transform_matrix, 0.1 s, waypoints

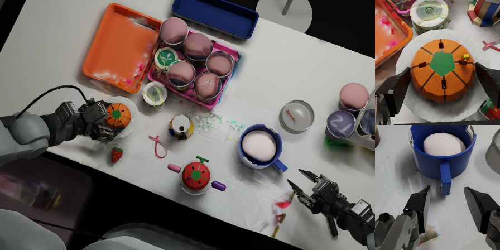R 348 -186 82, 34 68 -65, 89 -45 0, 42. L 327 319 85, 47 -37 -80, -62 -79 0, 72. Camera 141 41 1317, 19 7 -98, 36 -93 0
right matrix: 0.293 0.893 0.342 0.348 0.576 -0.450 0.682 -0.186 0.763 -0.003 -0.647 0.082; gripper: 0.042
left matrix: 0.629 -0.619 0.471 0.327 -0.495 -0.786 -0.371 0.319 0.599 0.000 -0.801 0.085; gripper: 0.072

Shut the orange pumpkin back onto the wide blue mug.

right matrix: 0.293 0.893 0.342 0.349 0.577 -0.450 0.681 -0.186 0.763 -0.002 -0.647 0.081
left matrix: 0.622 -0.613 0.488 0.339 -0.480 -0.790 -0.382 0.259 0.619 0.003 -0.785 0.125; gripper: 0.031
